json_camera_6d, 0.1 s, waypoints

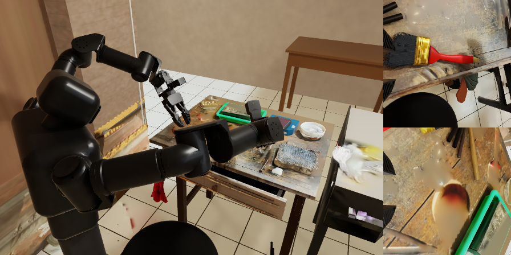R 222 47 1175, -17 16 97, 97 -17 20, 34. L -31 -19 1271, 47 88 3, -68 39 -62, 31. Camera 765, 0 -85 -53
{"right": {"position": [0.222, 0.047, 1.175], "rotation": [-0.196, -0.973, 0.123, 0.966, -0.169, 0.197], "gripper": 0.034}, "left": {"position": [-0.031, -0.019, 1.271], "rotation": [0.559, -0.272, -0.783, -0.680, 0.389, -0.621], "gripper": 0.031}}

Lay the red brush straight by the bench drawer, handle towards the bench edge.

{"right": {"position": [0.135, 0.082, 1.171], "rotation": [-0.499, -0.863, 0.078, 0.726, -0.367, 0.582], "gripper": 0.034}, "left": {"position": [-0.031, -0.019, 1.271], "rotation": [0.555, -0.270, -0.787, -0.685, 0.390, -0.616], "gripper": 0.030}}
